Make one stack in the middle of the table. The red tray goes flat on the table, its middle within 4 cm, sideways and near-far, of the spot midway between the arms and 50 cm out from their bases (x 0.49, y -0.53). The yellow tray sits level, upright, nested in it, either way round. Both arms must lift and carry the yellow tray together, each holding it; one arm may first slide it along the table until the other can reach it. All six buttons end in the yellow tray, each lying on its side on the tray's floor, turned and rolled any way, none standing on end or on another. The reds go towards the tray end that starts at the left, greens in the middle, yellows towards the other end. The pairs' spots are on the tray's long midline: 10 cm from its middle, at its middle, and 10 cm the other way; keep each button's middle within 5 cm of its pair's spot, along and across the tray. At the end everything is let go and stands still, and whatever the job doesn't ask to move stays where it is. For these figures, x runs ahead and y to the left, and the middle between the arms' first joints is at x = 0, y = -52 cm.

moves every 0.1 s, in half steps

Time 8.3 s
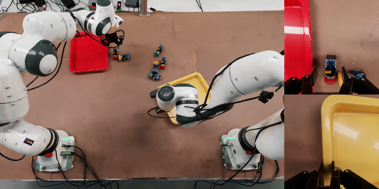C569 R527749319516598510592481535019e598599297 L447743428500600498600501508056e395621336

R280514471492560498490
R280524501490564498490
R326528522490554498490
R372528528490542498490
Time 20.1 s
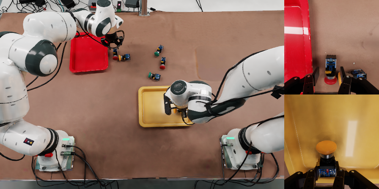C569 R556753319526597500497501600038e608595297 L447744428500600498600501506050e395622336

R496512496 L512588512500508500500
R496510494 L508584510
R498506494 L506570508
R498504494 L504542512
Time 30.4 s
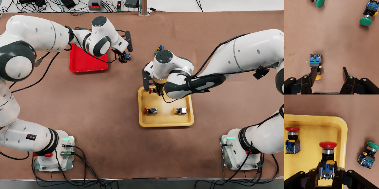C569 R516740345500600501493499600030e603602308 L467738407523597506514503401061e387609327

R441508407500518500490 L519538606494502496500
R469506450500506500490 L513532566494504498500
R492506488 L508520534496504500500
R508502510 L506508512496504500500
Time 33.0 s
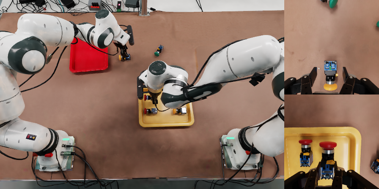C569 R510742336500600502497498600030e599603307 L469743418524597503512500401061e389618336

R476576498
R476574496
R476560496498506500490
R476546500500506500490
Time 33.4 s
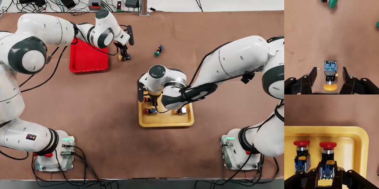C569 R510750335499600501495499600030e596606311 L469743418524597503512500401061e389618336

R478536502500506500490
R480530502500506498490
R480528502500506498490 L502520504
R482528500500506498490 L504540510
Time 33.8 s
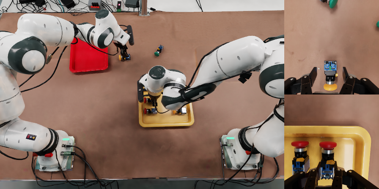C569 R510752335499600501495499600030e595607312 L469743418524597503512500401061e389619336

R480526500500506498519 L506564510
R480524500500508498519 L506584514502502500500
R480522502500508498519 L506580514
R480520502500506498514 L504570514
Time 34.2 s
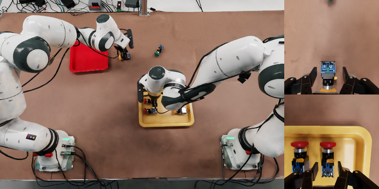C569 R510752335499600501496499600049e595608312 L468751416525597501512498401061e389622338

R482502502500506498500 L504546514504502500491
R484484500 L504526516504502502491
R494444502 L504514516506502502460
R504408504 L504510518506500502460
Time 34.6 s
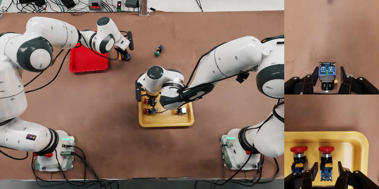C569 R507750336498600501497499600049e595607311 L469755417525597501512498401045e390624340

R540390527498506496512 L504510514506500502460
R575382553498506496512 L502512512504500502462
R615404589498506496511 L502512510504502502463
R643432610498506496500 L504512510504502504463
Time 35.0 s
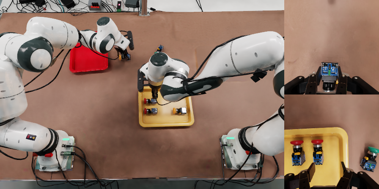C569 R513736347498600502501498600061e602601307 L469755417525597502512499401038e390624340

R661464614498508496500 L502490508
R663484608496508496500 L500470506
R663494598496508498500 L504428500
R657496592496510500500 L506390492
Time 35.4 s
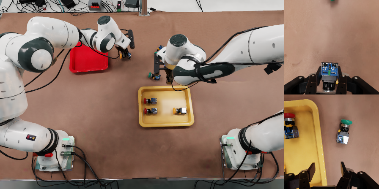C569 R535734367501600502506498600061e611598306 L470752419526597504511501401038e390623339

R657494584496510502500 L535374454
R657492580496510502500 L565372415
R663490570498510502500 L596402377496500504490
R665490564498510502500 L614436351496502504490
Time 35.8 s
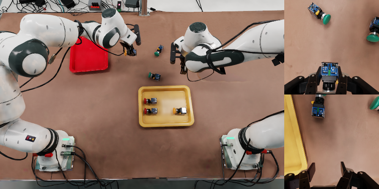C569 R559735382502600501513498599061e617597307 L483735411526596504509502400038e393617332

R669490552498510504500 L620470340
R673490544498508504500 L618490343498502504490
R676490538500508504500 L614498353
R678490532500506504500 L614498361502502504490
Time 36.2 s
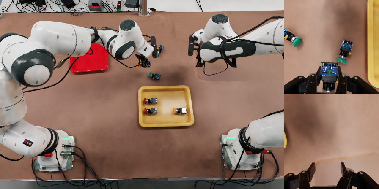C569 R585735393502600501518499598061e623596307 L504734387526597501506499400038e401614325

R670490524500504504500 L616498369
R660490518 L620498372502502502490
R622490512 L627502380
R588490507 L633508384502502502490
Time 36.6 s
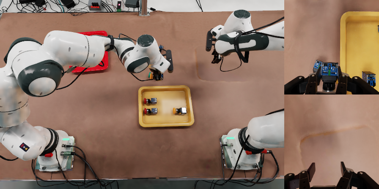C569 R610735398502600501520499598061e628595307 L523733365525597500503499400038e410616319

R542490497 L637518386
R514490492 L639526386502500504490
R498488490 L633534392
R494490488 L629540400
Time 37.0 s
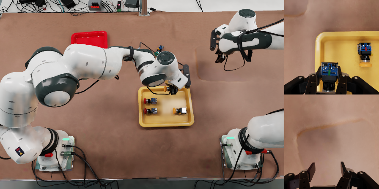C569 R614735399502600501520498598061e629595307 L543736344526597500500500400038e422623314

R494490488 L603538427
R494490488 L579532453
R498490488 L546520485
R500492488 L520508510502496502490
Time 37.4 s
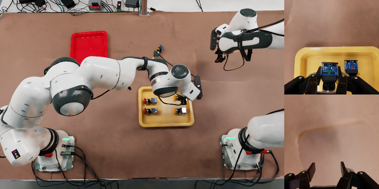C569 R613734399500600501519499598061e629595306 L555741333526597499500499400038e431631310

R502494490 L504498520502496502490
R502498492 L496494520502496504490
R502500496 L494494516502496504490
L494494512
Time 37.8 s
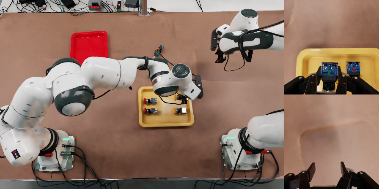C569 R613733397500600501519499598061e629594305 L556741335525597500500500400038e431632310

L496496510
L496498506
hold
hold
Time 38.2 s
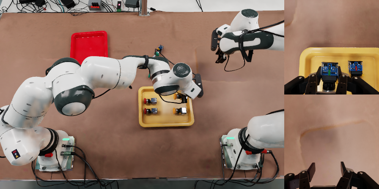C569 R613734397500600501519499598061e629594305 L555741337524597501502501400038e431632311

L500502496
L502500496
L502500496
L502500496
hold
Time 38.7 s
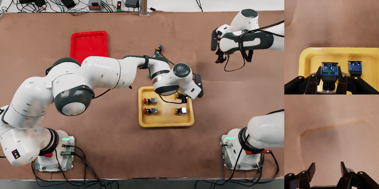C569 R613734397500600501519499598061e629594305 L555741336524597501502500400038e431632311

hold
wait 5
L508512502
L516524504
L518544504
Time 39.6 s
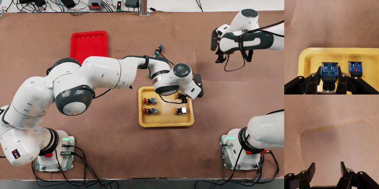C569 R613733398500600501519499598061e629594305 L556742337524597501502500400038e432634311

L522558504
L518558500
L518550498
L516536498
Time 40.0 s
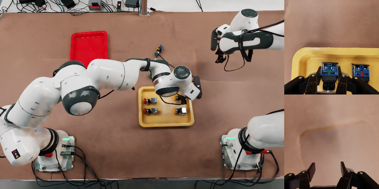C569 R613734398500600501519499598061e629595305 L556751337523597499502499400038e434639312

L516522498
L514514500504502496490
L512510500504502496490
L510510500504502496490
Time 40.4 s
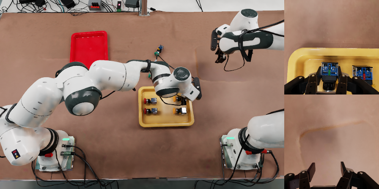C569 R613734398500600501519499598061e629595305 L557753337523597499502498400038e435642313

L508510500504502496490
L508508500504502496520
L508504500504502496520
L508504500504502496520
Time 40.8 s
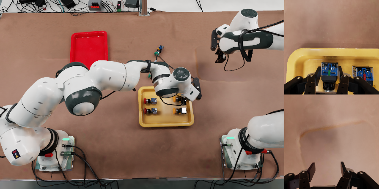C569 R613734398500600501519499598061e629595305 L557754337523597499502498400049e435642313

L506504500504502496515
L504486500
L500466500
L494430504
